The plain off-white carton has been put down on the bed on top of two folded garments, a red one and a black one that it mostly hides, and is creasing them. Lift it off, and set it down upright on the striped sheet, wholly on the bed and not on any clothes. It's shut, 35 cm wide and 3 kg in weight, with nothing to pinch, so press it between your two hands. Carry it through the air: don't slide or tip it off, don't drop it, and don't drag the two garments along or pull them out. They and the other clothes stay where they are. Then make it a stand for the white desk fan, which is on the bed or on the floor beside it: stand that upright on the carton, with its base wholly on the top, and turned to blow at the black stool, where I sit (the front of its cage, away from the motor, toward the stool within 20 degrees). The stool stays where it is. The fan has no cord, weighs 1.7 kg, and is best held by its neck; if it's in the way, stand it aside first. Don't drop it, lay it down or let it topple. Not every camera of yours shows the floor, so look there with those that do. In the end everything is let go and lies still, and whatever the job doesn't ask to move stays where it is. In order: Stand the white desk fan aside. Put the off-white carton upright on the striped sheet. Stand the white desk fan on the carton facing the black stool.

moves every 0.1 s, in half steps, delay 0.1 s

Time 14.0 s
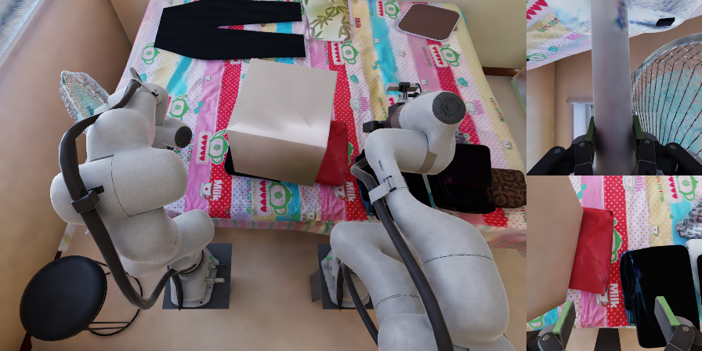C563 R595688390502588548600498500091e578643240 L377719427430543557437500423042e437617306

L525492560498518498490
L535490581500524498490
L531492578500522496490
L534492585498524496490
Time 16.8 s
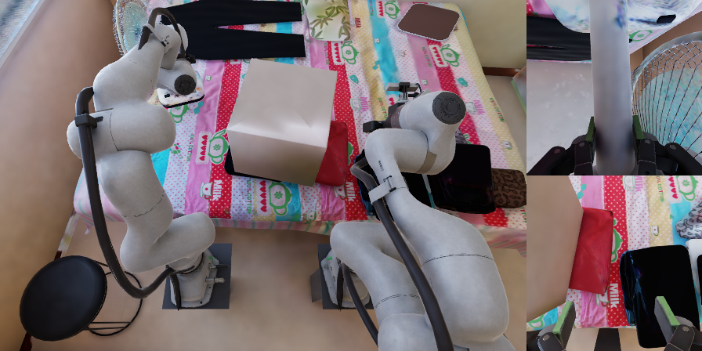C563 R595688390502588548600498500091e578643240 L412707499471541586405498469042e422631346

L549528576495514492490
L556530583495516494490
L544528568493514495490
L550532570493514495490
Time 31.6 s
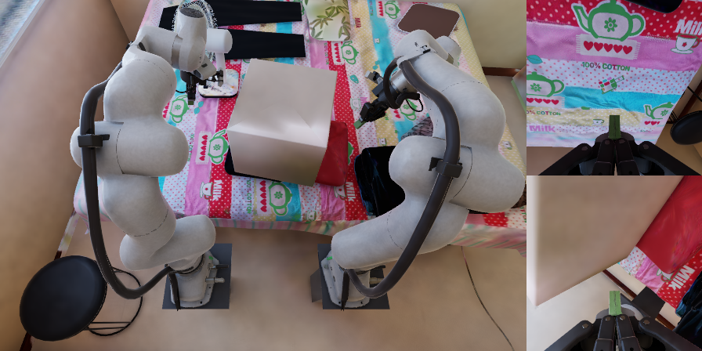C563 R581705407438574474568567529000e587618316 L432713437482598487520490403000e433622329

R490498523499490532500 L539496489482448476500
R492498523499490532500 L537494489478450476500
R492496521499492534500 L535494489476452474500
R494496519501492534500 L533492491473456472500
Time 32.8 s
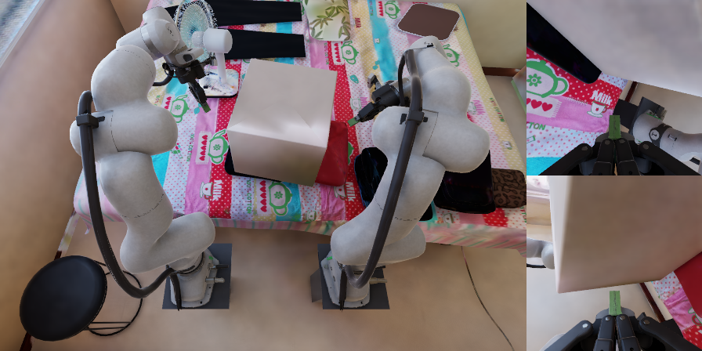C563 R577707411414539467528590534000e587628341 L449710426545575451539434435000e423631345

R489496517503498536500 L508496517470482458500
R489496517503500536500 L506496518470484456500
R489496517503500536500 L506498518472486456500
R489496517503500536500 L508498519474488454500e457562554
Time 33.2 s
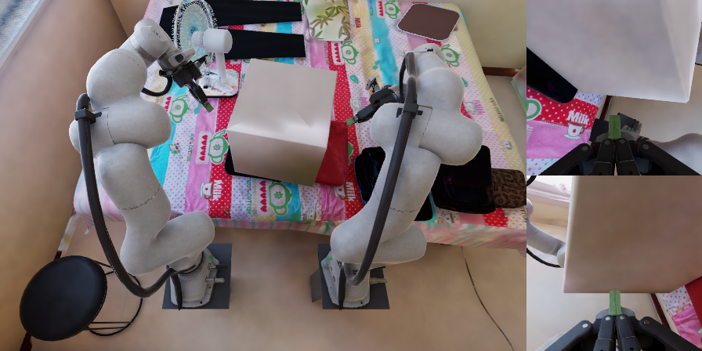C563 R575708412409523467511593534000e589632348 L453708426566551445523417449000e416638352

R489496517503502536500 L510500519474488454500
R489496517503502538500 L510504521476488454500
R487496517505502538500 L510506521478488454500
R488496519505502538500 L512508523480488452500
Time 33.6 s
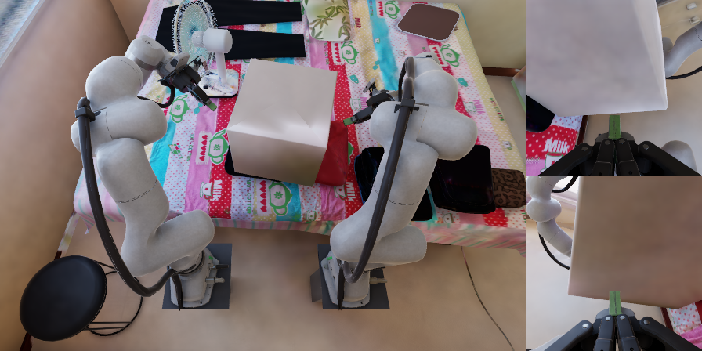C563 R573709414406509468497594535000e591637354 L457707428580526446502409459000e411645358

R488496519505504536500 L514508523480490452500
R488496519503504536500 L518510524482490451500
R490496519503504538500 L522512526481490449500
R490496519505504538500 L529514532483490449500
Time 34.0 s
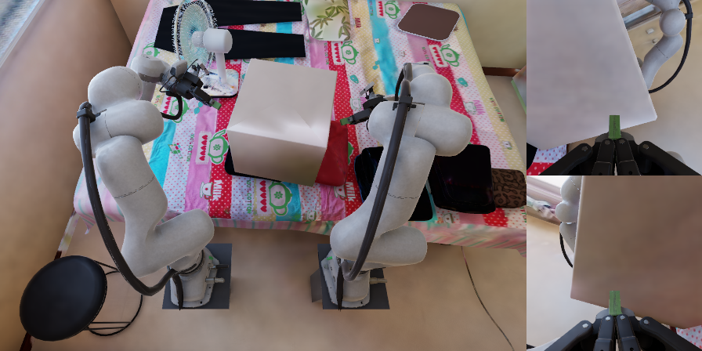C563 R570710415405494470483592536000e593642359 L462707430586500449480408466000e406653363

R488496519505506538500 L533516533483490449500
R490496519505506534500 L535520533486490453500
R491494517505504530500 L531520531489492461500
R493492515504504526500 L525518530489492469500
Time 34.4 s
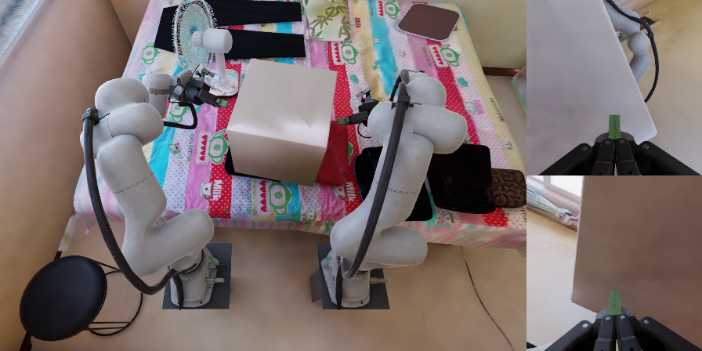C563 R568712417406482472472588538000e595646362 L468709434586478454462413469000e404661367

R497490514504504522500 L516514525492494477500
R499490512504504518500 L510512523494496482500
R499488510503502516500 L506512520495498486500
R501488510503502516500 L506512520495498488500
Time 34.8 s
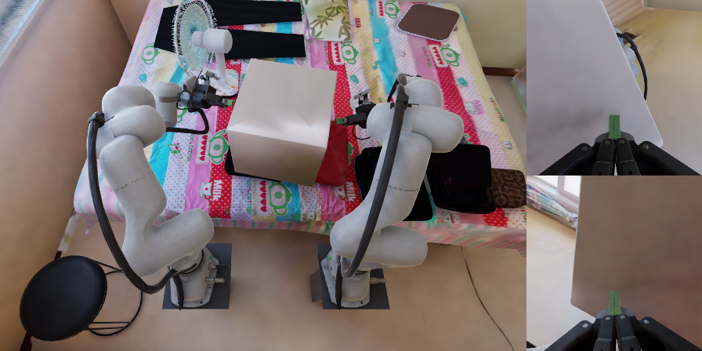C563 R567712418407476473467586539000e596649364 L472709436584466458452418469000e403667369

R499486510503502516500 L506514518495498490500
R499488510503502514500 L508514517495498490500
R501488510501502514500 L507516515495500492500
R503488508501502512500 L503516514495500494500
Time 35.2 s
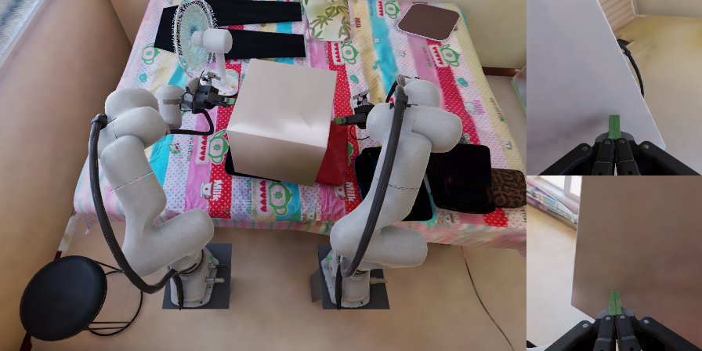C563 R566712418408472473463584539000e596651365 L474709438583460460447421469000e403670371

R505488508503502510500 L499516510
R505488506503502508500 L497514508
R505486506503502508500 L497512506
R503488506 L497512506
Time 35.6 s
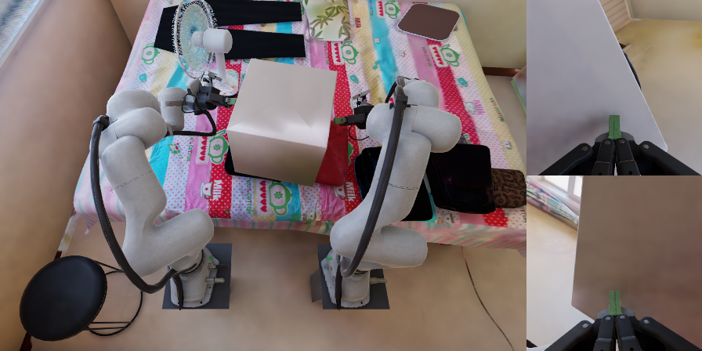C563 R566712419408470474461583540000e597651366 L474710438582458461446422469000e403672371

R502492504 L497512506496504504500
L496512504496504504500
L498510502496504504500
L500508500496504504500
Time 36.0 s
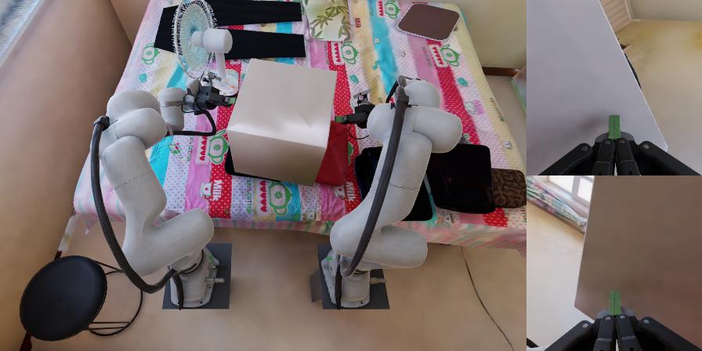C563 R567711419409468474460582541000e597652366 L474710439582458461446422469000e403673371

L500506498
L502504496
L500502496
L500502496
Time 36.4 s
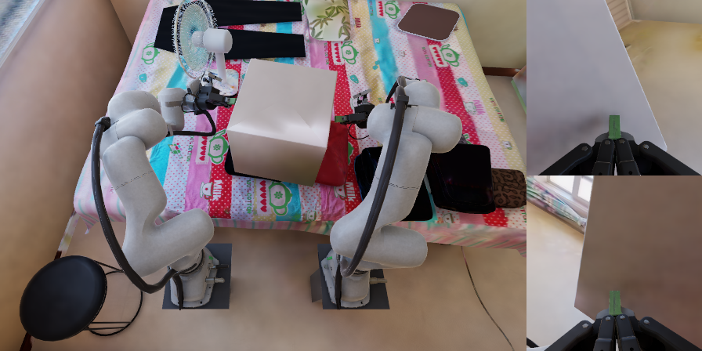C563 R567711419409468474460582541000e597652366 L474711440582459461446421471000e403674372

hold
hold
hold
hold
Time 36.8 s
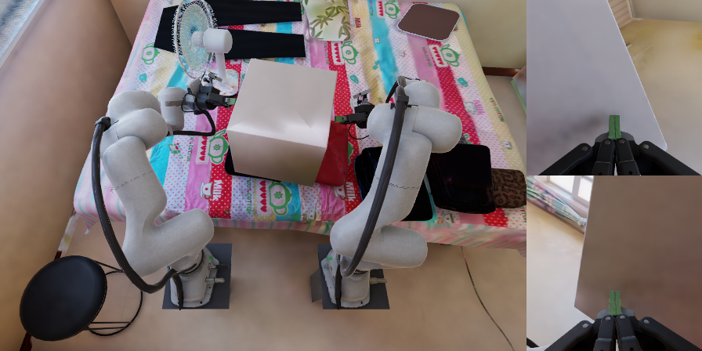C563 R567711419409468474460582541000e597652366 L474711439582459460446421471000e403674372

R482500504 L516500495
R470500507 L529500491
R461500508 L539500491
R464504507 L535500491
R464506507 L534500493
R468506505497502494500 L530500495
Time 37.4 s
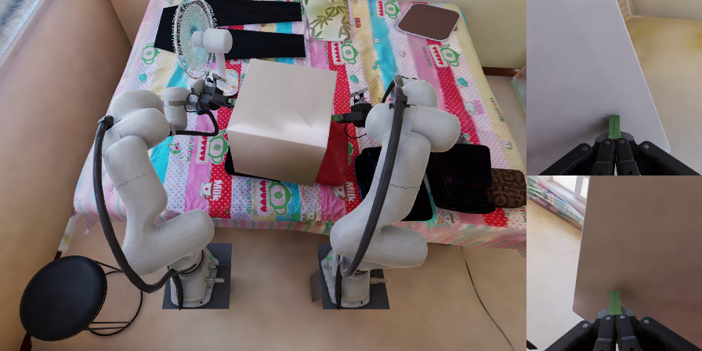C563 R562710420410467473458581541000e596652366 L478711438581459458446421473000e405674373

R470506505497502494500 L530500495502494500500
R468506505497502494500 L534500495502492500500
R464506507497502494500 L540500494502492500500
R459506508497502494500 L545500492502492500500
R457506508497502494500 L547500492502494502500
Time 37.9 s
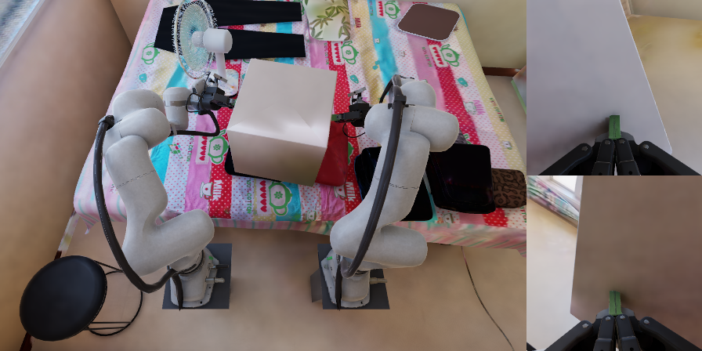C563 R562710421410467472458581541000e595652366 L478711438581459458445421473000e405673373

R459506508495502494500 L545500492502494502500
R459506508495504494500 L545500492500494502500
R459506508495504494500 L545500492502494502500
R461506508495502494500 L543500492502494502500
R461506508497502494500 L543500492502494502500
R461506508497502494500 L543500492502494502500
R461506508497502494500 L543500492502494502500
R461506508497502494500 L543500492502494502500
R439500511497502494500 L567498488502494502500
R419494515497502494500 L593494482502494502500
R409482516497502494500 L603484479502494502500
R401470517495502494500 L613472478500494502500
R401458517495502494500 L611460478500494502500
R403446515497502494500 L609448478
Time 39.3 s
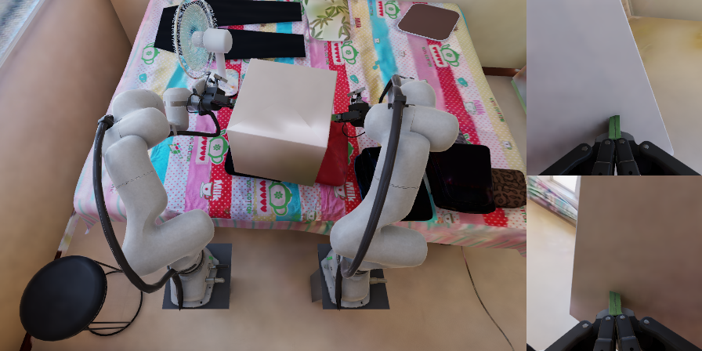C563 R561710421410467473458581541000e595651366 L479711438582459460446420472000e404672372

R403440515497502494500 L609444478
R405436512 L610438476
R405428510 L610428476
R404422508 L610418474
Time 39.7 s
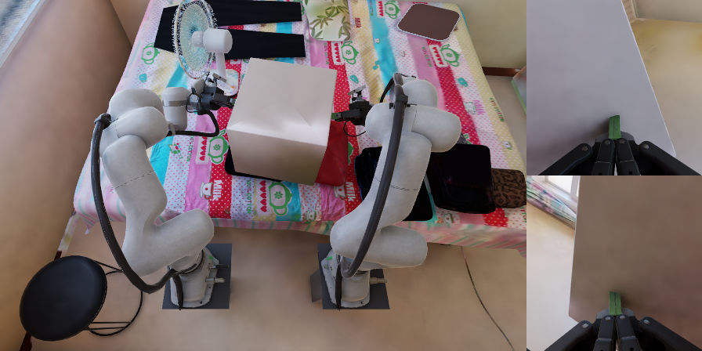C563 R561709422408470474461583541000e595650365 L479711438584461461449419471000e404670371

R404410506 L610406472501502494500
R402412503 L608410470501502494500
R402404501 L608404470499504494500
R401414497 L608414470499504494500
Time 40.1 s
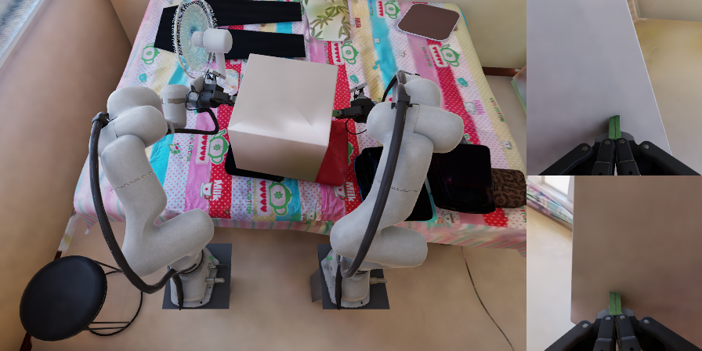C563 R562705423408471475463583541000e595647363 L479706439584462461450419469000e404667370

R397404497 L604404469497504494500
R395396495499496506500 L602394469497502492500
R395402495499496506500 L600400469497502492500
R379398495501496506500 L585396466497500494500
